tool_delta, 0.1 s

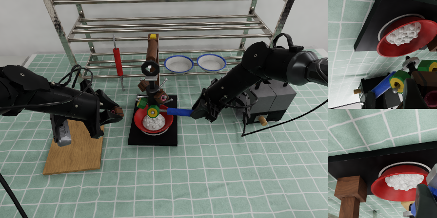R 88 420 388, -53 84 13, -24 0 -97, 20. L -124 375 344, 54 72 43, -33 -29 90, 27. Camera 528, 0 72 69, 100 1 0

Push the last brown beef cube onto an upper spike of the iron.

R500498500500500500480 L466511496487484487494
